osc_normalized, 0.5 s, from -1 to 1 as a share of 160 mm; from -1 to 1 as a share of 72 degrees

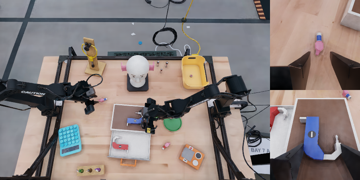R -41 -33 59, 5 71 -71, 100 -7 -1, 64. L 69 221 45, 18 -54 -82, -94 -33 1, 33. Camera -308 -17 1031, 40 2 -91, 1 -100 -1

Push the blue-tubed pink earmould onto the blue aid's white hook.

[0.000, 0.000, 0.000, 0.000, 0.000, 0.000, 0.41, 0.025, -0.078, -0.104, 0.001, 0.001, -0.001, 0.15]
